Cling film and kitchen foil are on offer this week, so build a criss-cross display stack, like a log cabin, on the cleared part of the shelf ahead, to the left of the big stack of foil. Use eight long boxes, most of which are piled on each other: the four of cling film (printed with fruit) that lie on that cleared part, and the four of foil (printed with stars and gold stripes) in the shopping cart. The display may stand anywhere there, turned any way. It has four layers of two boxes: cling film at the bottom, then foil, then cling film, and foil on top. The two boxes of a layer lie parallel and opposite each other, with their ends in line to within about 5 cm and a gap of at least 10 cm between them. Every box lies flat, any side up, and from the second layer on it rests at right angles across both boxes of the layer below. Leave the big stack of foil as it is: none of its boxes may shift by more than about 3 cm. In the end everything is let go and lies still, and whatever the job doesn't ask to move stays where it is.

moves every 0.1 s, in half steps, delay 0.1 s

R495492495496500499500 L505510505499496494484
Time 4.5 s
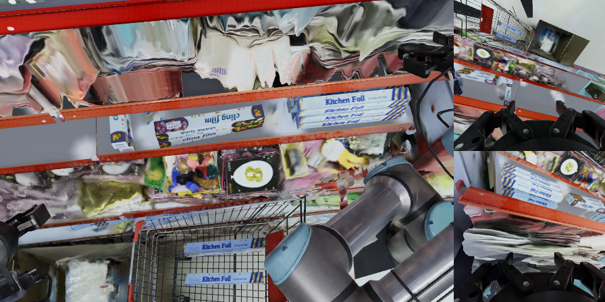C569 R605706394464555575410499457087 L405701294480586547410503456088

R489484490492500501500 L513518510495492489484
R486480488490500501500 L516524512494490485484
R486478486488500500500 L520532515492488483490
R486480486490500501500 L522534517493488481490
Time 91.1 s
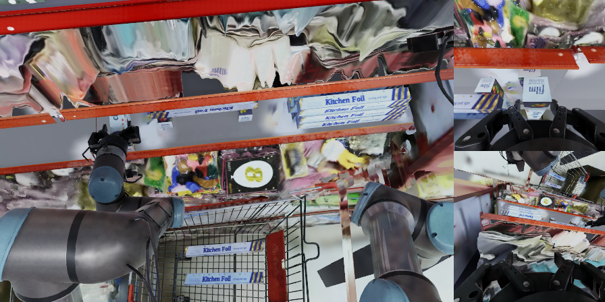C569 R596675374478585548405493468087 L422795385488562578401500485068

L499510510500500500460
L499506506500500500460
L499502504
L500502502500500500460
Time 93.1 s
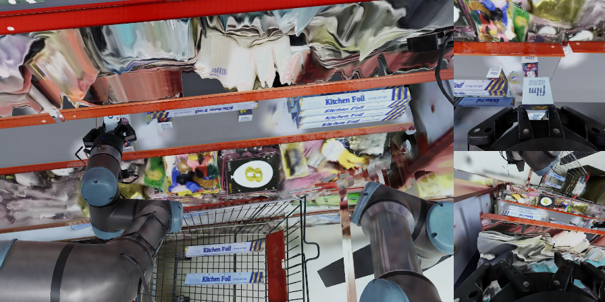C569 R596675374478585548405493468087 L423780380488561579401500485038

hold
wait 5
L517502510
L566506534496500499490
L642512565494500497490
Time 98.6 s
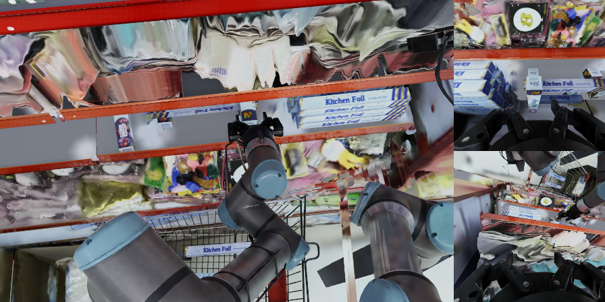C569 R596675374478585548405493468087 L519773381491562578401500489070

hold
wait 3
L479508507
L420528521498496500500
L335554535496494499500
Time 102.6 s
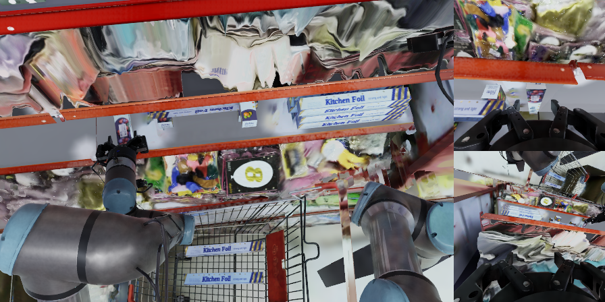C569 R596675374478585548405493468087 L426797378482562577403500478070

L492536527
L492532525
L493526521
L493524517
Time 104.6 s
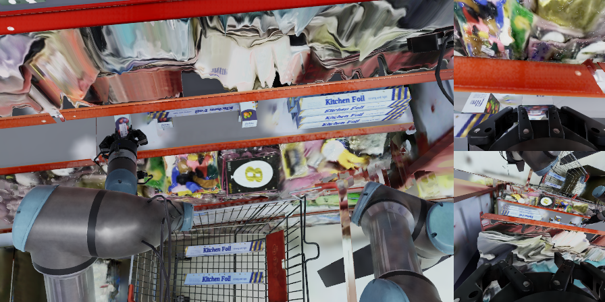C569 R596675374478585548405493468087 L424807387482561577403500478038

L500456498500500500462
L501412492
L502374486
L507350467
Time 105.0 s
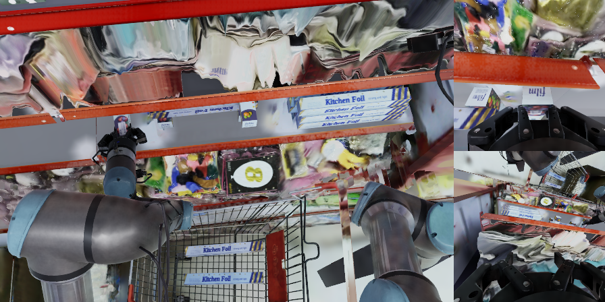C569 R596675374478585548405493468087 L424802387482562577403500478038

L512334447502500500490
L511372451
L509412463
L505450477
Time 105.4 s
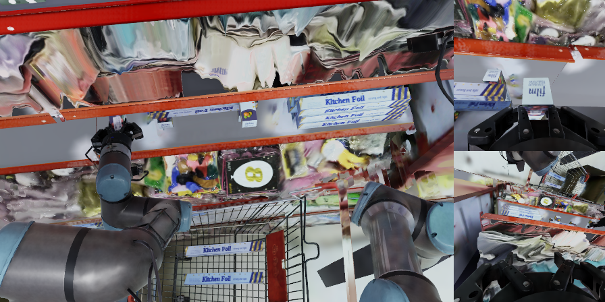C569 R596675374478585548405493468087 L425785382482561577403500478038

L502474488
L501488494
L501494496
hold
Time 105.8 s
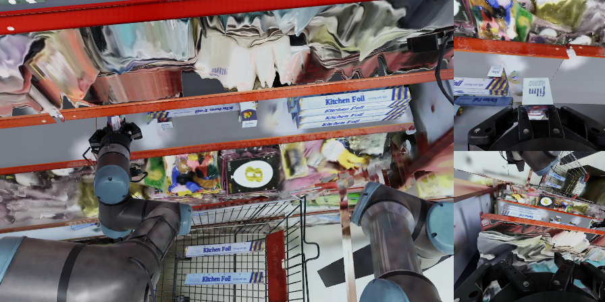C569 R596675374478585548405493468087 L425780380482561577403500478038

hold
hold
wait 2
L560504521500506500490
L676508552498518500490
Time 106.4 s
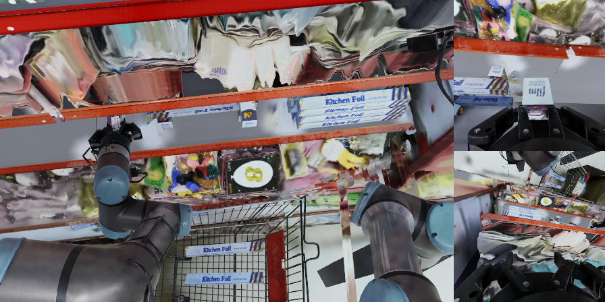C569 R596675374478585548405493468087 L426780380482561577403500478038

L738510563498526500490
L710510555498522500490
L652506536498516500490
L586504518500510500490
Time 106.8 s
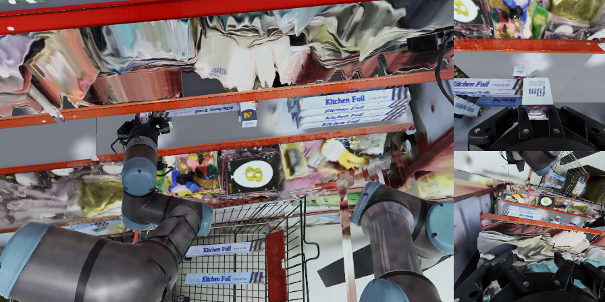C569 R596675374478585548405493468087 L447781386489562578401500486038

L543504508
L520502505
L510502503
L504500503
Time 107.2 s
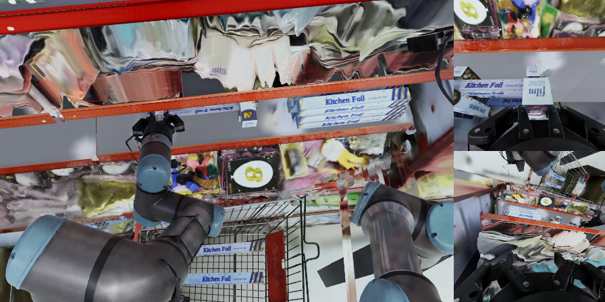C569 R596675374478585548405493468087 L455781388491562578401500489038

hold
hold
hold
hold
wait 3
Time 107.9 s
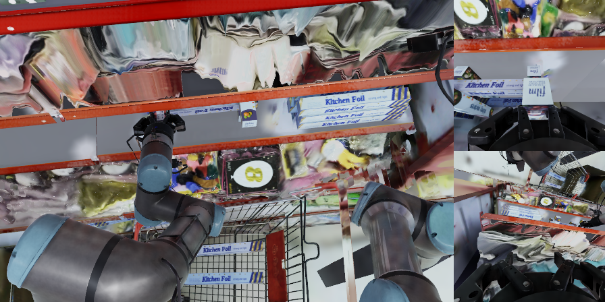C569 R596675374478585548405493468087 L456781388491561578401500489038

L499510506
L498520514
L499528522
L498534526
L498534528
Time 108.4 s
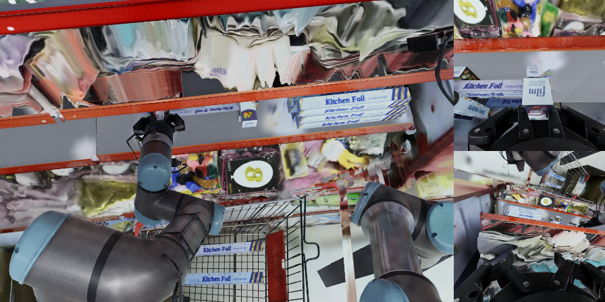C569 R596675374478585548405493468087 L455783389491561578401500489038

L499526522
L500518514
L501510508500500500533
L499504504500500500533
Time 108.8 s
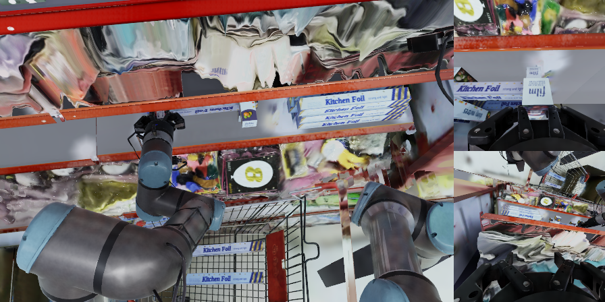C569 R596675374478585548405493468087 L455786392491561578401500489038

L500500502500500500533
L500500500500500500533
L502498500500500500533
L502498500498500500518
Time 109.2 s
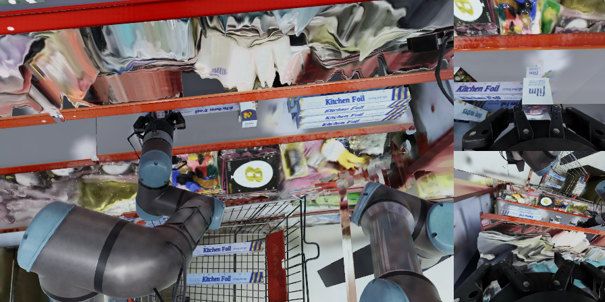C569 R596675374478585548405493468087 L455786392491561578401500489059

L502490486
L504480472
L508460445
L511444423
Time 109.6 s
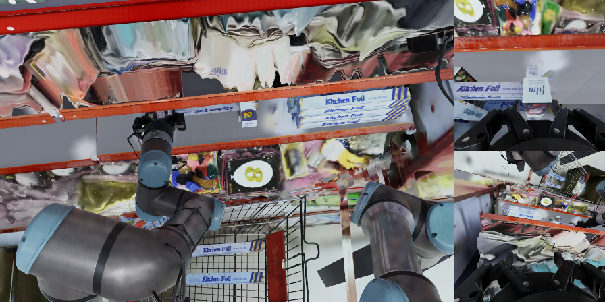C569 R596675374478585548405493468087 L455785391491562578401500489070

L512428403
L514418391
L511434413
L507454438
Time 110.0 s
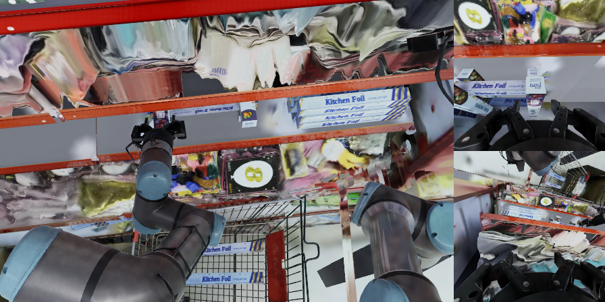C569 R596675374478585548405493468087 L456777381491562578401500489070

L503474464
L503488480
L501494490
L501498494
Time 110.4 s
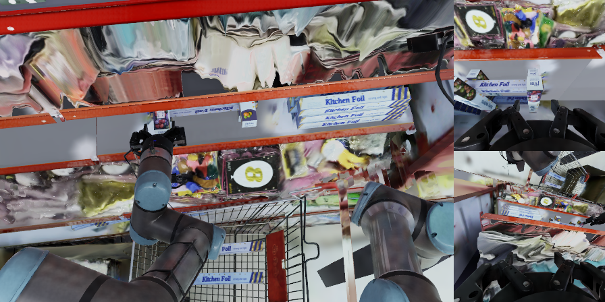C569 R596675374478585548405493468087 L457773375491562578401500489070

hold
hold
L499502504
L499502504
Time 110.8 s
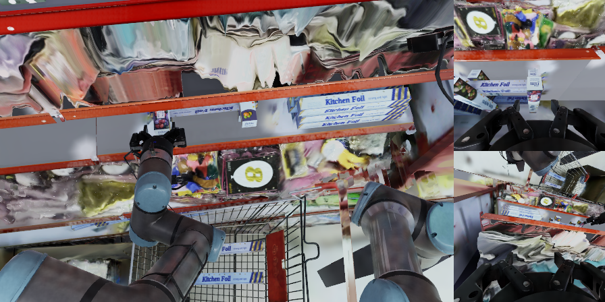C569 R596675374478585548405493468087 L457773374491562578401500489070

L499502504
L499502504
hold
hold
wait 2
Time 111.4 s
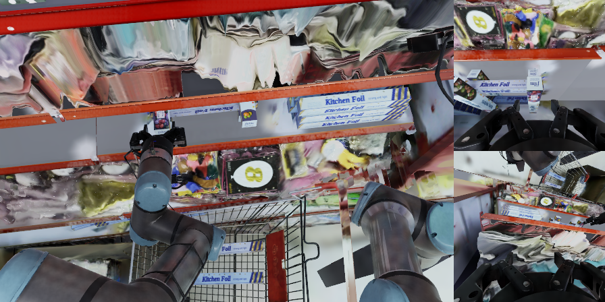C569 R596675374478585548405493468087 L457773375491562578401500489070

hold
L508512497499504504500
L534546491492512511500
L570598478485528522500
L609656457474546537500
L643712430465566549500
L618680436470556542500
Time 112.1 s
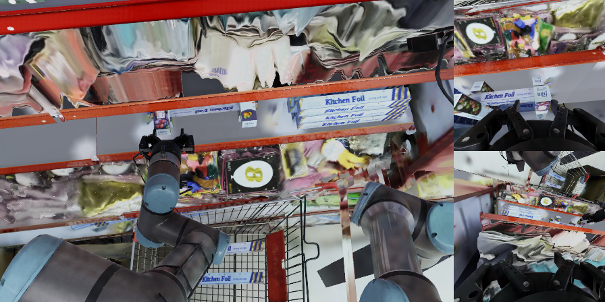C569 R596675374478585548405493468087 L464783372494566575400492499070

L632710408465570549500
L637734376461582557500
L608690394469568546500
L609714362464582553500
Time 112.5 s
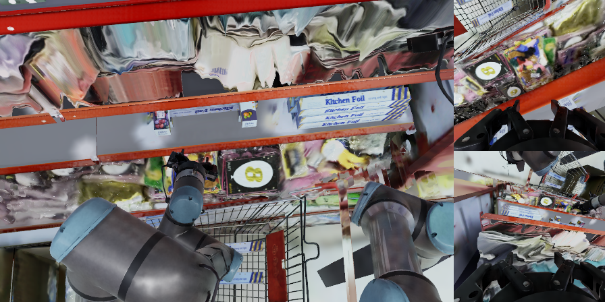C569 R596675374478585548405493468087 L481808362499575566408474530070

L576656394474560541500
L575680361469574548500
L568694334466586556500
L550656362471572544500
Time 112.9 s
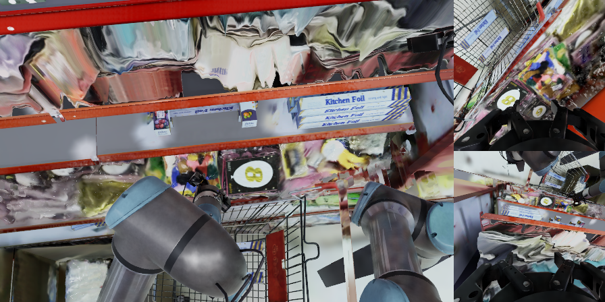C569 R596675374478585548405493468087 L492831348502584555428463559070

L539662342471580548500
L523654338471582548500
L512646336471582548500
L501626351473576545500
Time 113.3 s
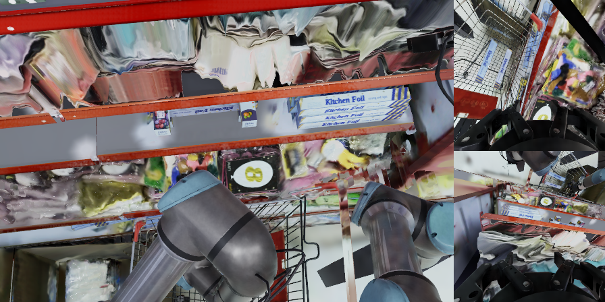C569 R596675374478585548405493468087 L497851329500590543460460583070

L495594382479558533500
L493560422487540522500
L493534452492524513500
L496518475495512507500
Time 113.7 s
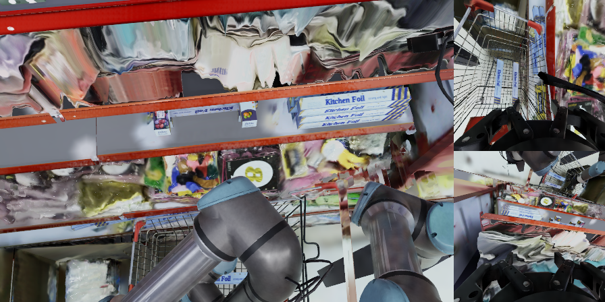C569 R596675374478585548405493468087 L498864314497594535490465593070

L498508488497506504500
L499504494
L499502496
hold
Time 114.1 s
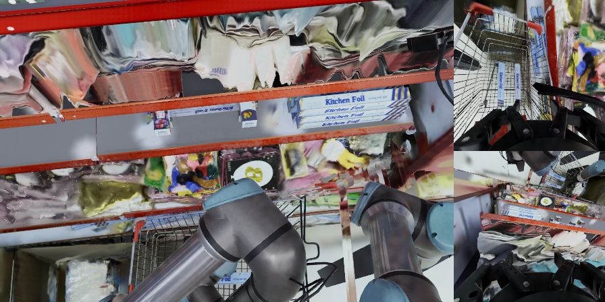C569 R596675374478585548405493468087 L497865312496594534494466594070

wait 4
L504508503
L509532509496500499500
L519570519494500499500
L530614529488500500500
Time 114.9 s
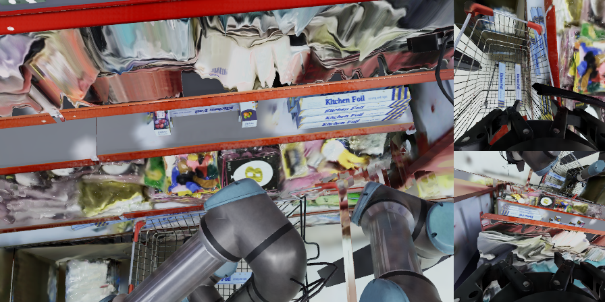C569 R596675374478585548405493468087 L497867312496594533494466594070

L535660535484500500500
L538704542480498501500
L536740544478498501500
L529766540474498498500
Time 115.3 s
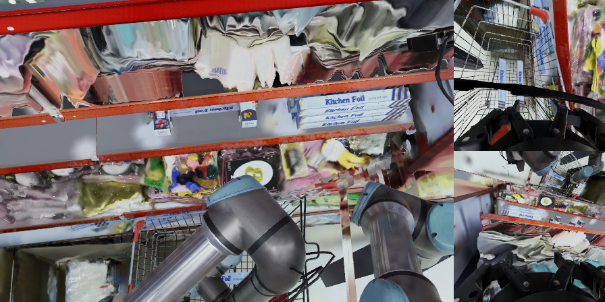C569 R596675374478585548405493468087 L501884316496596528494472596070

L520710529480500499500
L511720524478500497500
L502728516478500497500
L493746509477498495500
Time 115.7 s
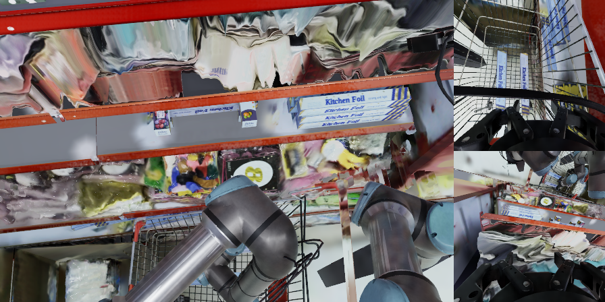C569 R596675374478585548405493468087 L504912320496598518494482598070

L484752502477498495500
L477740495477498495500
L473712488479498495500
L474674486482498495500
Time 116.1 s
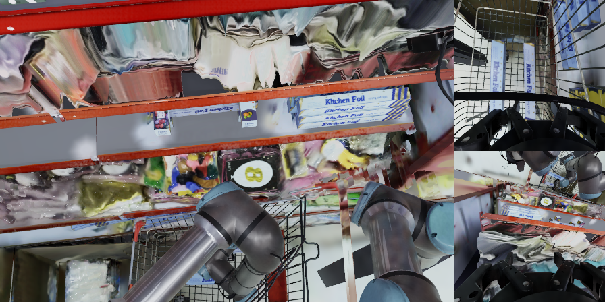C569 R596675374478585548405493468087 L503942320498600508493492599070

L478628487488498496500
L485582490492498497500
L491548495
L494524497
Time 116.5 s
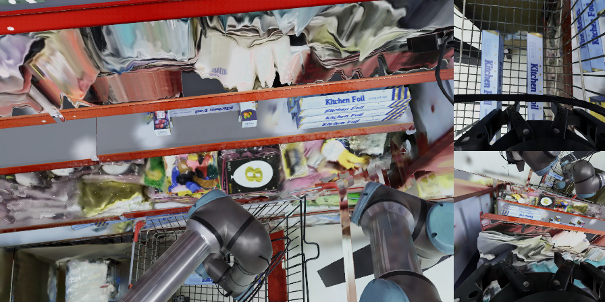C569 R596675374478585548405493468087 L500959319499600502492498600070

L498512500
L498506500
hold
hold
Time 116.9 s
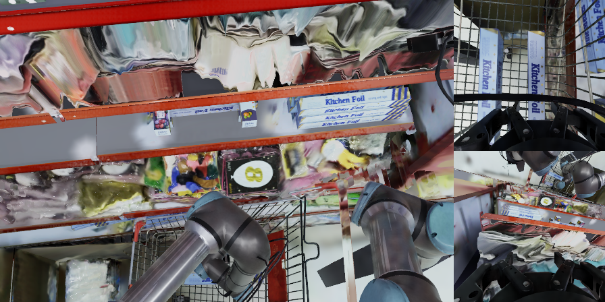C569 R596675374478585548405493468087 L500961318500600502492498600070

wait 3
L498510502500502500500
L495522503
L495526503
L496526501
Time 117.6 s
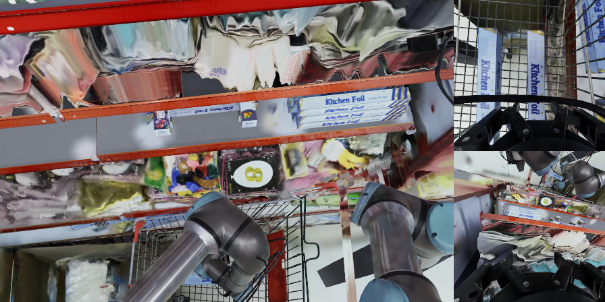C569 R596675374478585548405493468087 L500962319500600502492498600070

L498524502
L498520500
L500518500
L500518500
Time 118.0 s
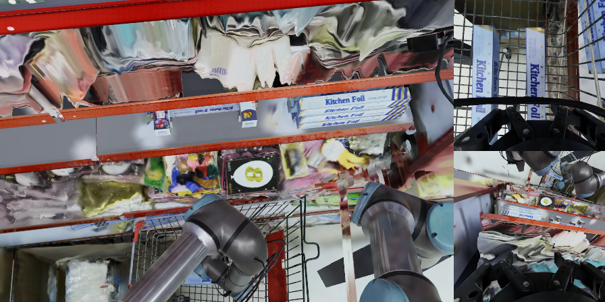C569 R596675374478585548405493468087 L499965319500600502492498600070

L500518500
L500518502
L500520502
L500514500500502500460
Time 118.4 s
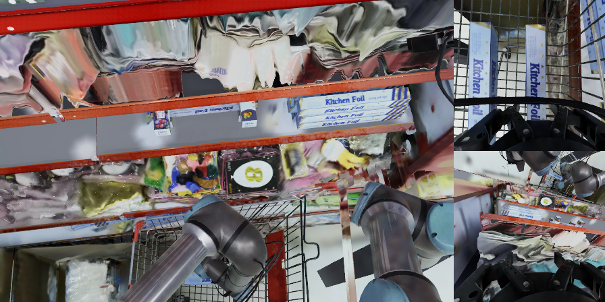C569 R596675374478585548405493468087 L499968319500600502493498600070

L500510500500502500460
L500504500500502500460
hold
L500498500500500500460
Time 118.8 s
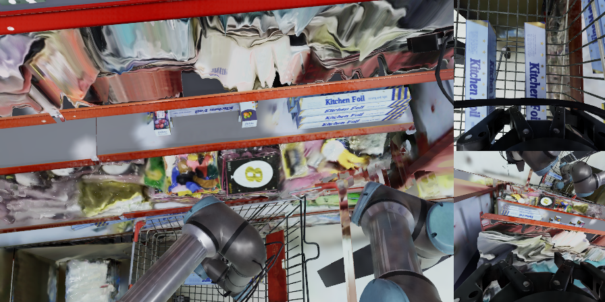C569 R596675374478585548405493468087 L499969319500600502493498600056

L500498500500500500460
L500498500500500500463
L500496500500500500465
L494474497500500500465
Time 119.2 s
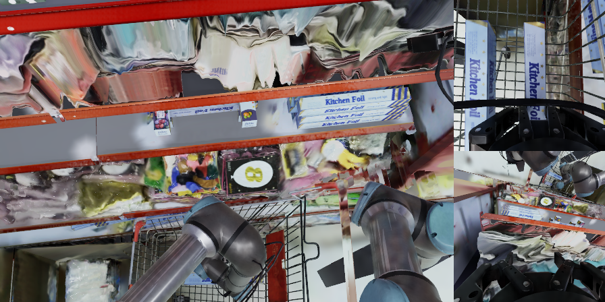C569 R596675374478585548405493468087 L499969319500600502493498600035

L493450495500500500465
L487406492
L483368490
L478336487
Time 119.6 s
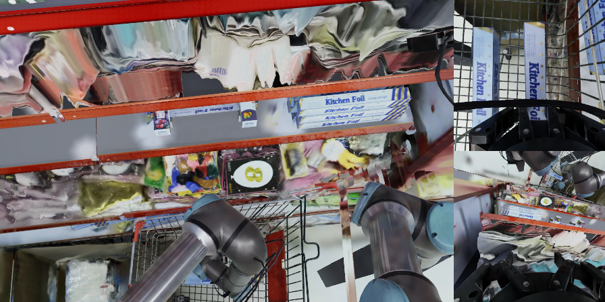C569 R596675374478585548405493468087 L498964318500600502493498600035

L476318482500498500490
L482354487
L480350485
L478344483
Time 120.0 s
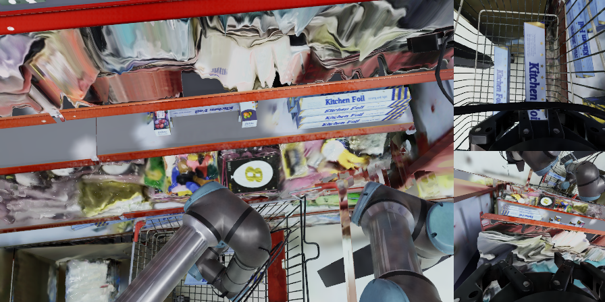C569 R596675374478585548405493468087 L495945316500600501493499600035

L476328482
L482362487
L482352487500498500490
L483344493506498501490
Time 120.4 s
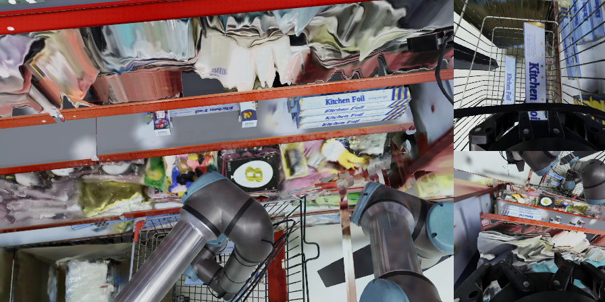C569 R596675374478585548405493468087 L493926314500600501493499600035

L482328499510496501490
L486360502510498501490
L489352508516498500490
L490346517522498501490
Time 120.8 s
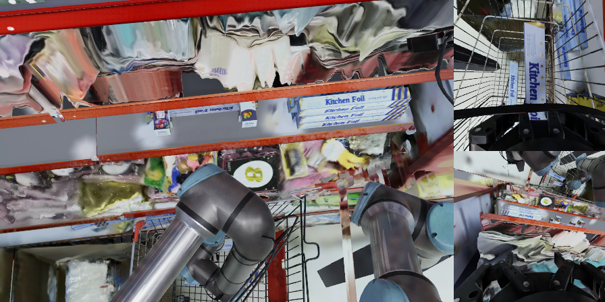C569 R596675374478585548405493468087 L490908314499600504492496600035

L492328527532498503490
L495314538538498503490
L495354532532498503490
L498350540538498503490
